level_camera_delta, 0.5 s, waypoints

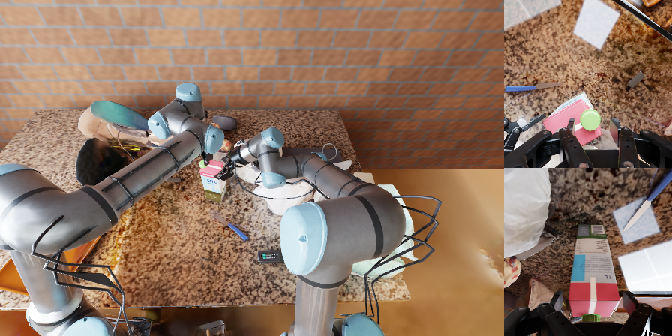R -119 797 659, -66 73 16, -24 0 -97, 87. L -187 758 678, 0 100 0, -71 0 71, 55. Camera 998, 1 77 64, 100 -2 0

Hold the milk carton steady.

R492522503500500500500 L499518499500500500501
